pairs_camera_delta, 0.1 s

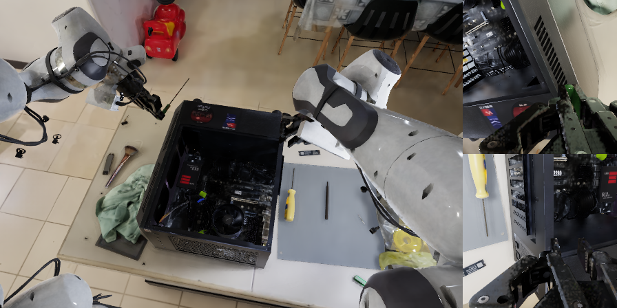R 154 -37 855, -41 40 82, -89 -37 -27, 26. L -216 -116 910, 42 55 73, -76 -23 61, 11. Camera 966, 0 -52 -85

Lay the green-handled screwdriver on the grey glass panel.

R: position x=-23 y=-12 z=-3 rotation rx=+0.7 ry=-3.8 rz=+1.7 | L: position x=+28 y=+6 z=-13 rotation rx=-2.0 ry=+1.5 rz=-4.4 grip=-11
